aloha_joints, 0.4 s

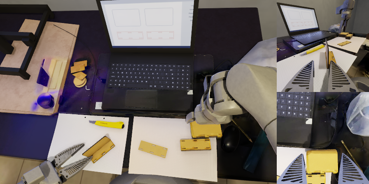R joints 17 -21 -108 -43 131 -65 -29, 622 -185 48, 12 2 -99, 14 -99 0, 115. L joints 98 27 -15 -93 -15 -9 -51, 456 242 19, 69 -64 -33, -69 -72 -5, 50. Camera 377 -95 812, 39 20 -90, 15 -98 -15
[1.708, 0.477, -0.266, -1.616, -0.258, -0.157, -0.899, 0.42, 0.292, -0.371, -1.877, -0.752, 2.294, -1.129, -0.500, 0.96]

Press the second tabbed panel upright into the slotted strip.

[1.710, 0.479, -0.265, -1.615, -0.257, -0.150, -0.900, 0.42, 0.305, -0.355, -1.956, -0.746, 2.318, -1.099, -0.454, 0.96]
